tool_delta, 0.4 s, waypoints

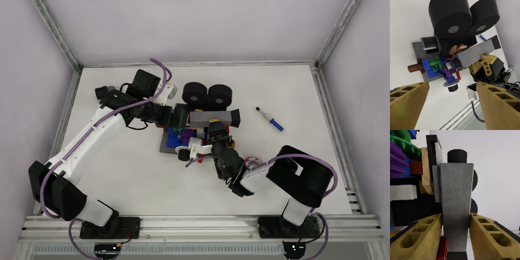R 45 790 471, -22 -2 98, 4 -100 -1, 40. L -85 729 461, 50 81 30, 84 -36 -41, 80. Camera 966, -2 87 49, 100 2 0

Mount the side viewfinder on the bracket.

R501486502505498494460 L499500500500500499501
